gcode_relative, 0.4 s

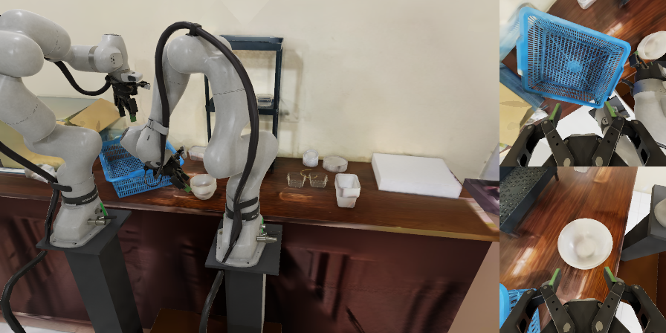R 235 -31 59, 25 -59 -77, -93 -38 0, 91. L 347 258 302, 0 0 -100, -57 -82 0, 90. Camera -874 -454 799, 86 12 -49, 14 -99 0

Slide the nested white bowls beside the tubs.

T1 G91 G1 X14.4 Y-33.7 Z-4.9 A-0.1 B0.2 C-1.9 S90.3
T2 G91 G1 X0.0 Y0.0 Z0.0 A0.0 B0.0 C0.0 S90.8
